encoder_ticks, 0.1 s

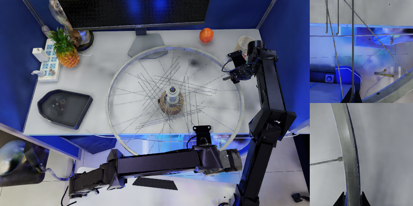R joints -3 136 129 -66 -9 -27, 531 -302 71, 25 13 -96, 43 -90 0, 13. L joints -79 132 129 -78 -25 -84, 175 -152 121, 40 -6 -91, 12 -99 12, 1. Camera 12 -14 886, 40 7 -91, 11 -99 -2
2016,3594,3514,1296,1944,1735,13,1150,3554,3520,1161,1767,1095,1

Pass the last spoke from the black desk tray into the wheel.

2016,3594,3514,1296,1944,1735,0,1194,3567,3523,1178,1754,1143,0
